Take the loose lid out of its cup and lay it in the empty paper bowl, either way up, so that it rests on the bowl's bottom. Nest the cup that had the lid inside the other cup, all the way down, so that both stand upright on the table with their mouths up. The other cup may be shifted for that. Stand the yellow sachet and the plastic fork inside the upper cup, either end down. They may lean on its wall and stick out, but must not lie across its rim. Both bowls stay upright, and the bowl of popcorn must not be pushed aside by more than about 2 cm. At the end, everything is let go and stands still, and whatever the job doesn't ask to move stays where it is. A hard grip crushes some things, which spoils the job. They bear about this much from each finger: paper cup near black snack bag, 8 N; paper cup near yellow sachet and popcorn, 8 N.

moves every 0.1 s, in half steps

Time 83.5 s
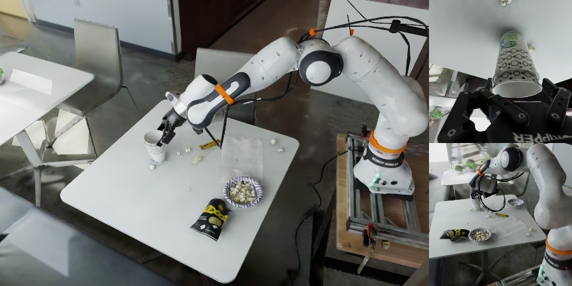C542 R441723498439579494510501401088e580624481

R503494497
R503498497
hold
hold
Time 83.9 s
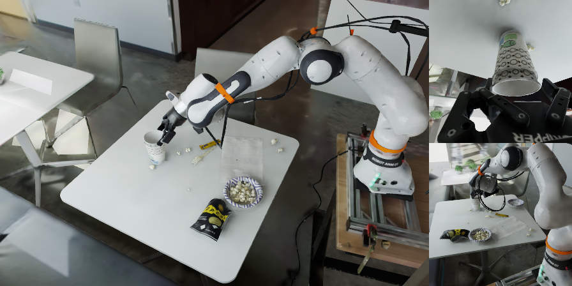C542 R442722498439579494510500401088e580623481

hold
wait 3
R517496501
R534494503
R559472508499504498500
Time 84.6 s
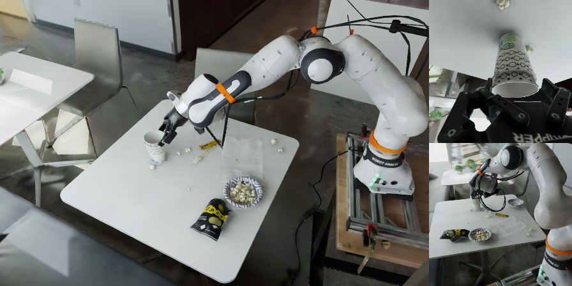C542 R443722498439579494510500401088e581621481

R578452513500508497500
R586454522497532487460
R589462525495552478460
R582480523493572470460
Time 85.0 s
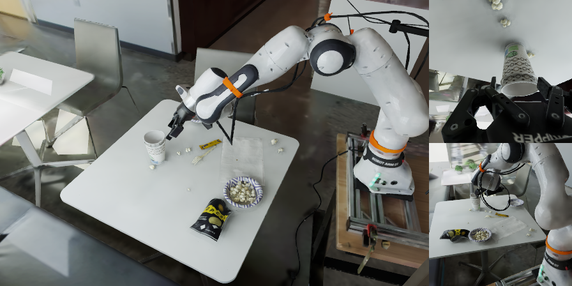C542 R454718502444583501495498400070e585612476

R570492515491580468470
R560502512489584468480
R552510519487584469490
R548516530486584470500
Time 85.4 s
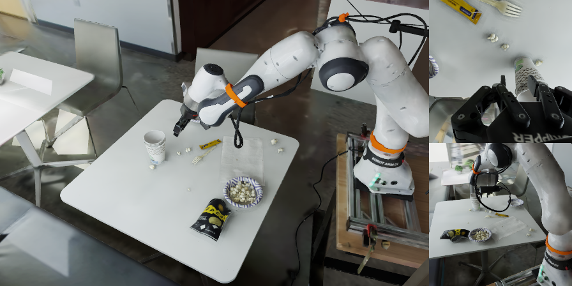C542 R463717503460591512461495408045e586608458

R543520539487584472500
R536522540485584473500
R529522538484582474500
R525522536481582477500
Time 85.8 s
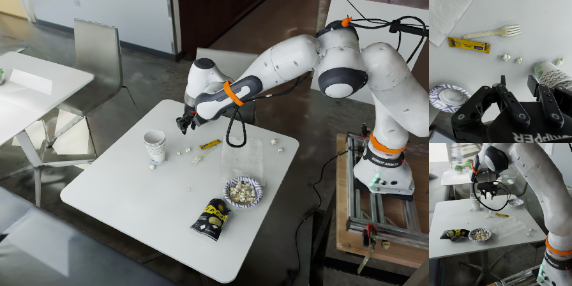C542 R474719507481597513423494437045e586609454

R524520535480582480500
R523522533477584482500
R523522530476584487500
R524522532472584492500
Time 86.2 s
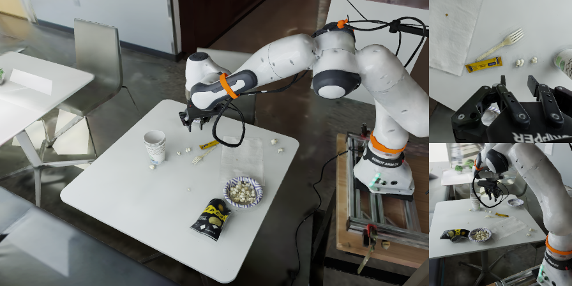C542 R481721511493600504404494474045e584611457

R526522531472584495500
R529522531469584497500
R532520528469584500500
R535522526467584501500
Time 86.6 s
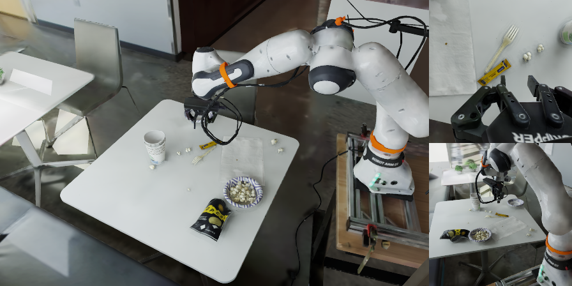C542 R486724517491599490402493516045e584611463

R541520521467584504500
R545520517465584505500
R548518514465584508500
R552530519468582511500
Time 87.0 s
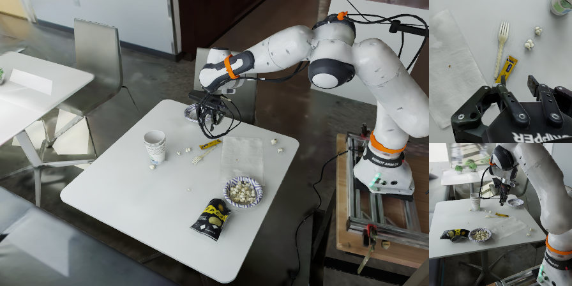C542 R492728521481596479417496555045e585609467

R559544524469582513500
R558554522476568512500
R554558520482556510500
R532538510491536505500
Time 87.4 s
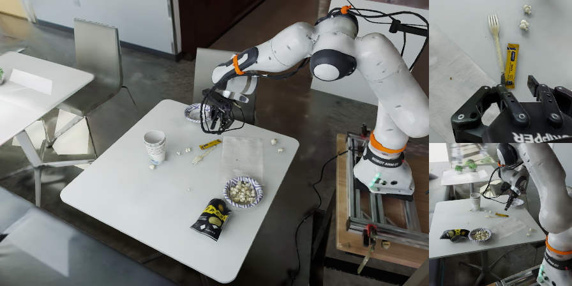C542 R502737526468591475440500580045e587607471

R513518503497518503500
R497500497500508503500
R489492496
R490492498
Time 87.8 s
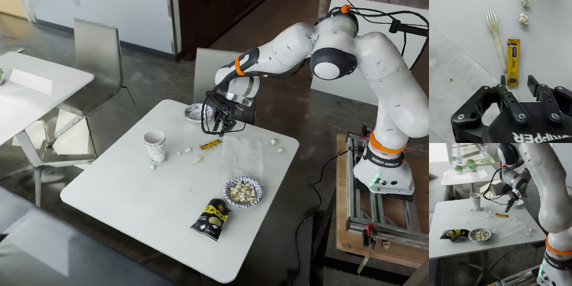C542 R503738526465591476444501583045e588607472

R493494501
R496496501
R497500503
hold
